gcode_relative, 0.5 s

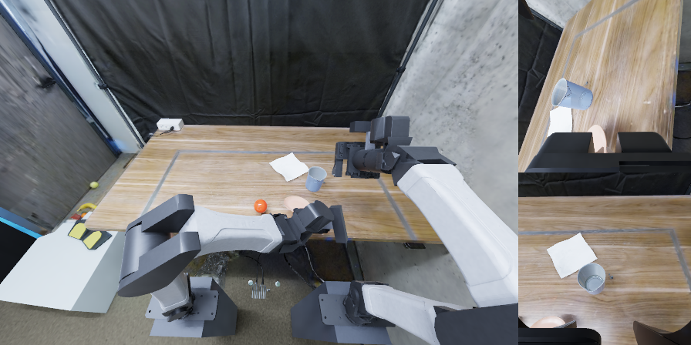R 333 -246 217, 74 2 -67, 0 -100 -2, 74. L 258 -127 93, 65 -54 -53, -71 -21 -67, 2. Camera -57 23 636, 68 2 -73, 3 -100 0

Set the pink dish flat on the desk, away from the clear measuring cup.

T2 G91 G1 X40.5 Y48.8 Z11.3 A-0.3 B0.0 C4.5 S0.0
